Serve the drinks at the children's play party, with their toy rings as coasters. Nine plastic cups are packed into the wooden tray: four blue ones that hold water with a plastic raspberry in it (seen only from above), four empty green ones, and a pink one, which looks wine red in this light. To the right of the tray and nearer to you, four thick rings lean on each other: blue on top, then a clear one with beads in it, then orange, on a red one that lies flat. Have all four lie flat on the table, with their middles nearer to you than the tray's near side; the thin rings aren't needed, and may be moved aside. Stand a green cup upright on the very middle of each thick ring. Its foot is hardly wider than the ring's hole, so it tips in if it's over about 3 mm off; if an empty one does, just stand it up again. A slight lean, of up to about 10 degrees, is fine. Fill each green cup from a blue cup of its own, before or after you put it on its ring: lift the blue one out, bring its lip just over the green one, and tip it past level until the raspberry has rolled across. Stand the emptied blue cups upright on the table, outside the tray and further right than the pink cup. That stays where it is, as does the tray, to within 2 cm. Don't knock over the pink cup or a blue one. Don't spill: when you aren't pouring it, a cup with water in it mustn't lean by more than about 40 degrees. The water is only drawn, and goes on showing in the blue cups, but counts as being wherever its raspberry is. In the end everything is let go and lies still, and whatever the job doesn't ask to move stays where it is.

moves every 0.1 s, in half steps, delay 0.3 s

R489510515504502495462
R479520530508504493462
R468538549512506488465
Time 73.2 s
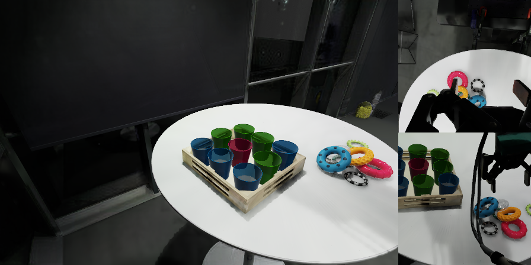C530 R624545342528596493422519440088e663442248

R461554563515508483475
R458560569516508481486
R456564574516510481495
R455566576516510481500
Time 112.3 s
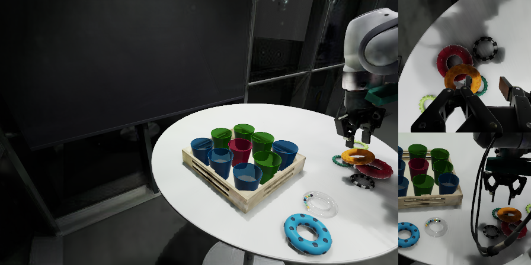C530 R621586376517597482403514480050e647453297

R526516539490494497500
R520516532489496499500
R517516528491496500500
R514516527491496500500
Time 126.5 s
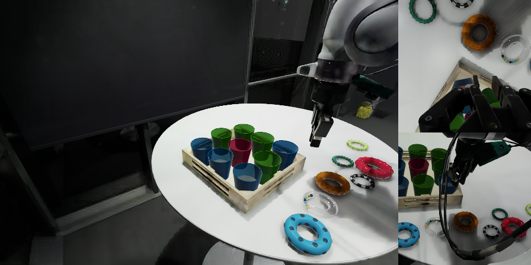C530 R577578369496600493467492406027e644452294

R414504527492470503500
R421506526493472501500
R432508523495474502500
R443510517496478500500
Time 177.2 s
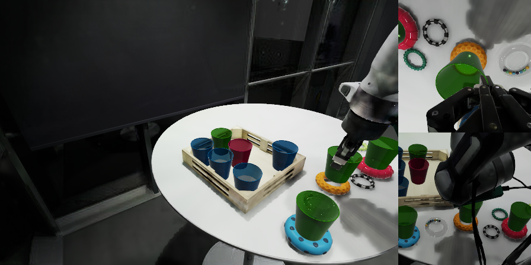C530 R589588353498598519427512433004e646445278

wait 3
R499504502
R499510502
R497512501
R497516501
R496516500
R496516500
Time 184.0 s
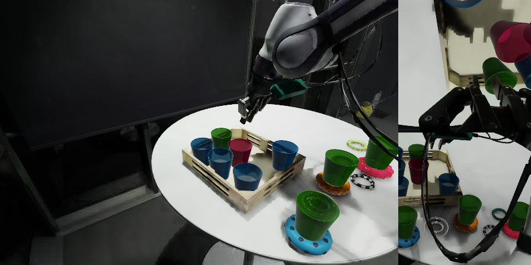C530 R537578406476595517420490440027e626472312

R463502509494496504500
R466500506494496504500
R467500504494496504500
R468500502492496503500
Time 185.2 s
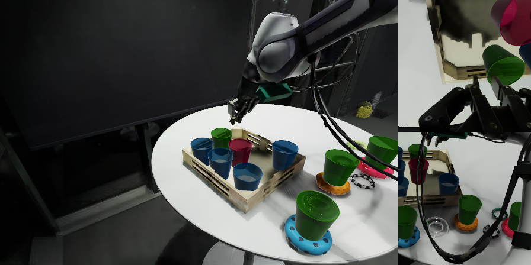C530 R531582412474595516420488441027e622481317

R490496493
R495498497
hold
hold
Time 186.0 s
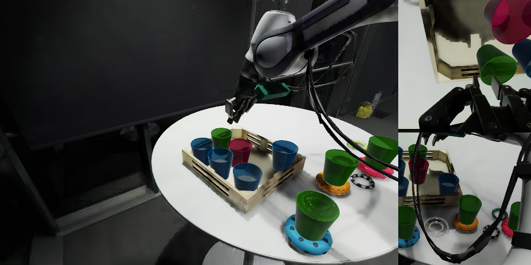C530 R528581411472595513422485440027e622483317

R493522505
R484540510
R476554513
R473556516
R476544517
R481534517
R488526516
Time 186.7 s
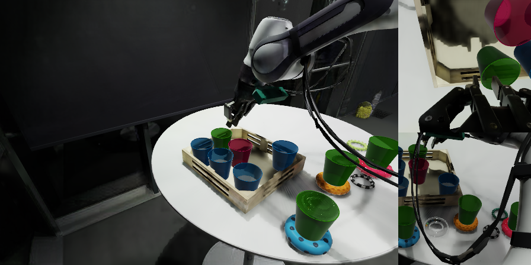C530 R526587411472595511422484440027e620486319

R491522514
R494520513
R494520513505500498500
R494514513505500498500
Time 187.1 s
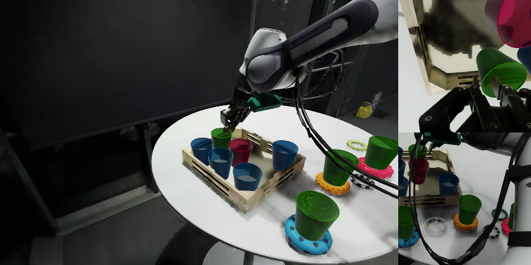C530 R524592412471595511422483440027e618491320

R495514511505500498500
R498514508505500498500
R501512507506500496500
R501508507506500496500
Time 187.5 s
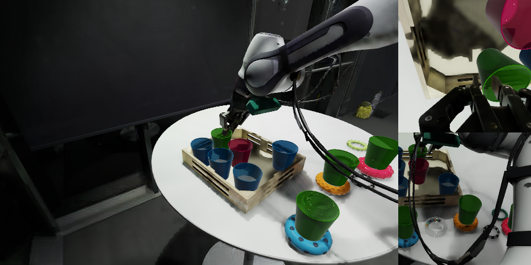C530 R524594412471595510422483440027e618493321

R500504509508500497500
R502502510508502497500
R502500510508502497500
R504500511507502499500
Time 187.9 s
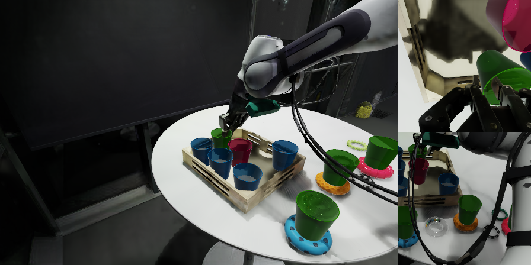C530 R523596412471595510422483440027e617494321

R502500510507502499473
R502500505504502500473
R502502501503502499476
R504502497500502500486
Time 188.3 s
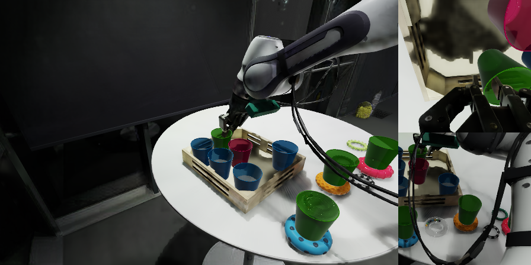C530 R523595413472595512422484440024e617494321

R502502496
R504502497
R504502495
R504502495
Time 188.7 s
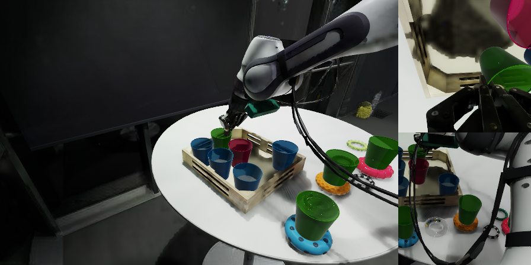C530 R523595413472595513422485440004e617494321

R504502495
R504502495
R504502495
R504502495
R504502495
R504502495
R504502495
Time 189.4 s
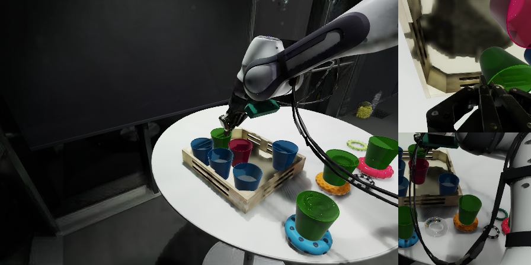C530 R523595413472595514421485440004e617494321

R502502496
R502502496
R502502496
R502502496
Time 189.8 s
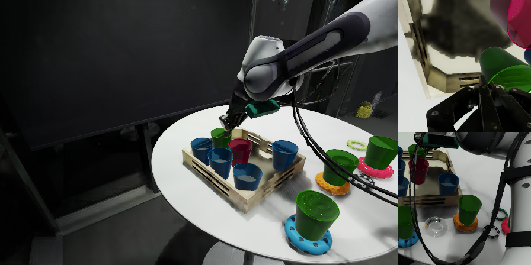C530 R523595413472595514421485440004e617493320

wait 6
R503480493
R507458490
R509416486
R507374490
R504336495502502501496
R502316496504506502496
R499358497503506504496
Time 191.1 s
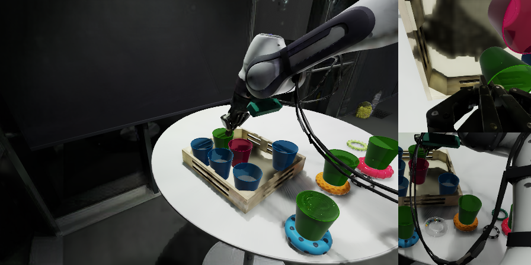C530 R525591411473596512421485440004e618489319

R508368484503514504496
R518374471502522505496
R532392456502526505496
R545402442503526504496
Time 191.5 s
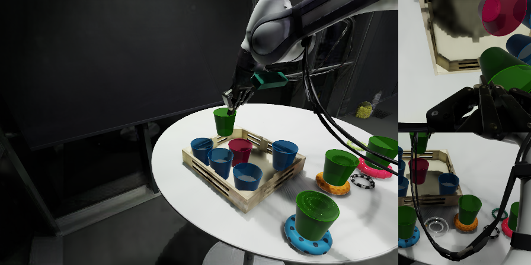C530 R526570410474596513420487441004e622479314

R556416434503524504496
R562436430505524504496
R564452431505524507496
R565464429505524507496
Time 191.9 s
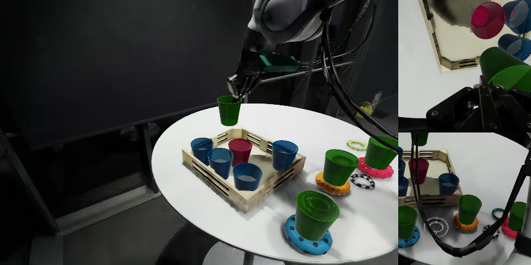C530 R532559402477596515414487451004e626468307

R545468453505518507496
R542474454507518508496
R539478452508520511496
R544482446508522511496
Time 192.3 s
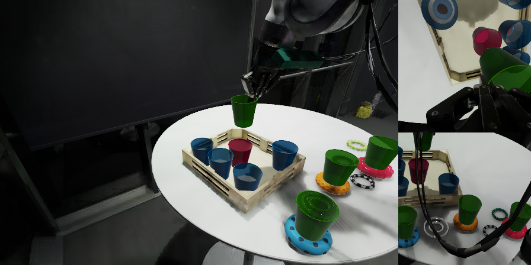C530 R542557391480597516409488459004e632457297

R528478460508516511496
R531478459509516509496
R531480457509518509496
R539488452509522509496
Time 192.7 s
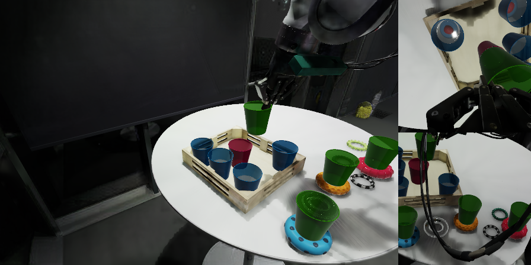C530 R550560382482597518406488467004e636452290

R524482467509516509496
R525484466511516510496
R528486465511518510496
R533494458511520510496
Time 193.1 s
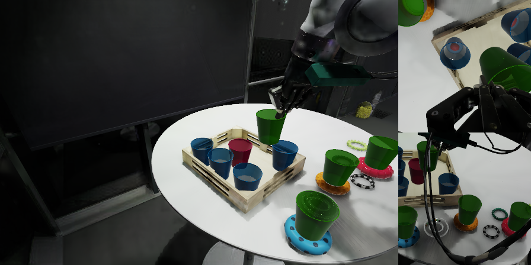C530 R557563373483597519404488475004e639448283

R522486473511516510496
R521488470511516510496
R522490468511518510496
R527498462511520510496
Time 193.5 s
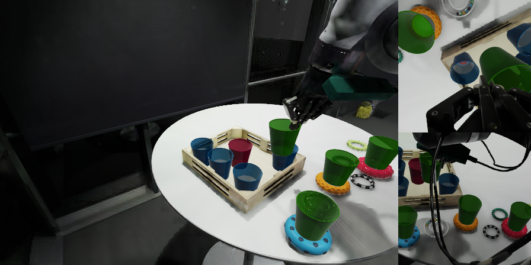C530 R564568365485597521402489482004e643446277

R514488476511514510496
R515492474511514510496
R517496473511516510496
R523504467510520511496
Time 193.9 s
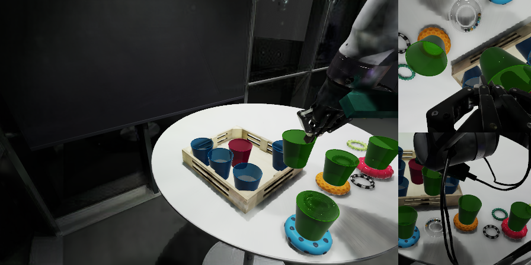C530 R571573356487597523401489490004e645444273

R509494480508516511496
R509498480508516511496
R508498484510516511496
R508504484510516511496
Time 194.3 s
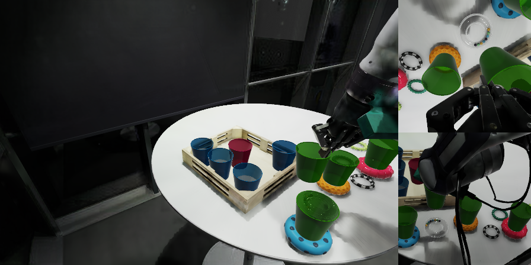C530 R578579348490597524401490498004e647443270

R506502487508514511496
R498500495507514512496
R488496506507512512496
R481492511509510513496
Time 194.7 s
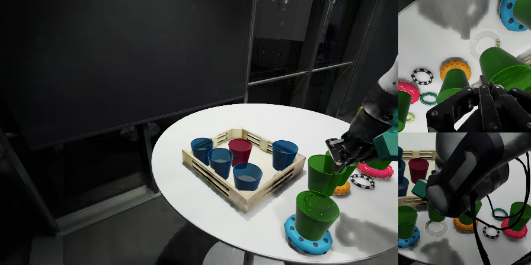C530 R584584341492596526401491505004e648443269

R475490515507508512496
R472490517507506512496
R469490518506504512496
R466492519506504512496
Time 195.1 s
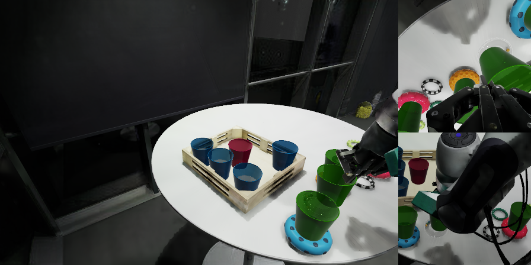C530 R588587338494596527401491510004e649443269

R466494519504504511496
R465494519503504512496
R463492522503504512496
R459488525503502512496
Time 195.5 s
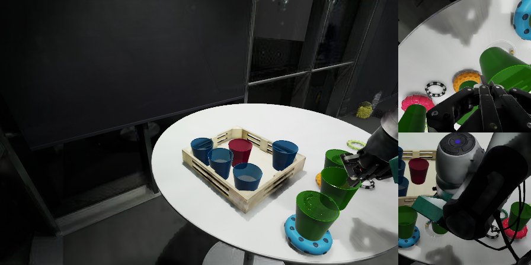C530 R589589337494596529401491512004e649443269

R458484527503500512496
R458484527504500511496
R460484528504500511496
R460484528504500511496
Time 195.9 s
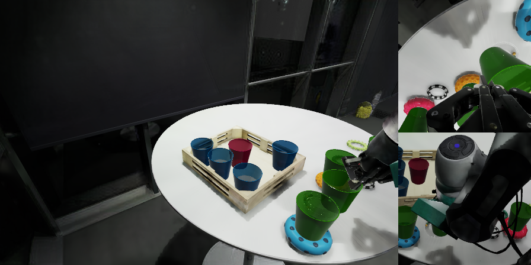C530 R589590336494596529401490513004e649443270

R465486527502500510496
R474490521502500505496
R483496512
R491500505
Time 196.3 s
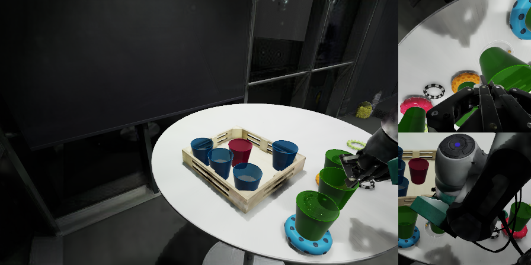C530 R586588338491595530402487513004e648443270

hold
hold
R504498497
R504498497
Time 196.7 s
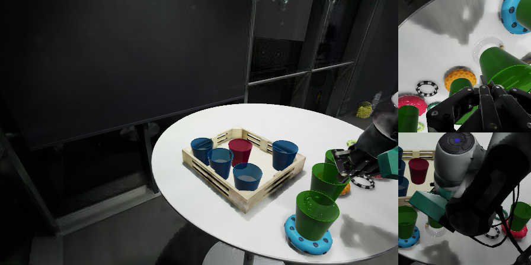C530 R584588340490595530402485513004e648444272

R504498497
R504498497
R504498497
R504498497
R504498497
R504498497
R503504499
R503510499
R500510500
R502514501
R501516503
